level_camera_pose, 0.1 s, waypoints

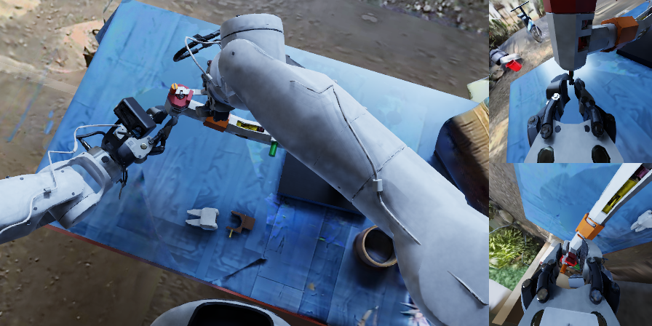R -63 634 331, -29 91 30, 12 34 -93, 35. L -153 726 332, 65 24 72, 67 26 -70, 9. Camera 857, 0 95 31, 100 0 0
R484659333471591530512534407035 L462681333565524572567526430009

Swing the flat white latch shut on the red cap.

R484658331471592526503528404034 L462682333565525571567525430000
